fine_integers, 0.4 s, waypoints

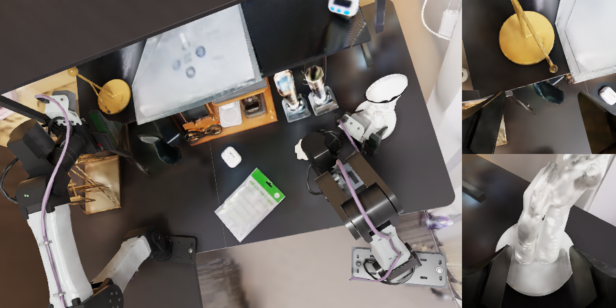R 353 -255 52, 77 -63 -12, -63 -78 3, 69. L 276 357 316, 83 1 -55, 0 -100 -2, 87. Camera 20 -239 1083, 22 32 -92, 7 -95 -31
35317,-25462,5194,19479,-6657,17067,6940,27585,35691,31603,-27493,96,-14807,8700

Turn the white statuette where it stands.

36410,-25825,5702,22041,-3066,19243,7004,27587,35688,31615,-27490,100,-14813,8700
